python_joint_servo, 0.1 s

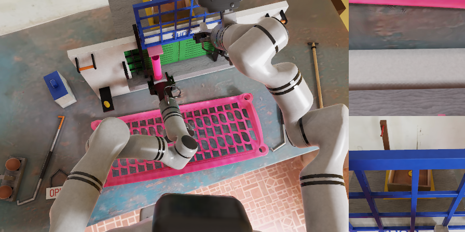R joints 85 94 -89 -65 -140 -93 206, 545 -43 356, 58 19 -79, 30 -95 -1, 16. L joints -79 -115 167 65 165 85 -126, 506 90 143, 85 26 -46, -28 96 1, 47. Camera 117 27 992, 29 1 -96, 3 -100 0
right.servo_j([1.481, 1.647, -1.562, -1.134, -2.443, -1.632, 3.592])
right.gripper.move(0.016)
left.servo_j([-1.377, -2.015, 2.911, 1.134, 2.871, 1.492, -2.194])
left.gripper.move(0.047)

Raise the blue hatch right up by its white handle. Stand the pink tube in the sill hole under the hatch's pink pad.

right.servo_j([1.454, 1.665, -1.577, -1.153, -2.459, -1.614, 3.601])
right.gripper.move(0.000)
left.servo_j([-1.342, -1.939, 2.856, 1.393, 2.818, 1.673, -2.257])
left.gripper.move(0.048)
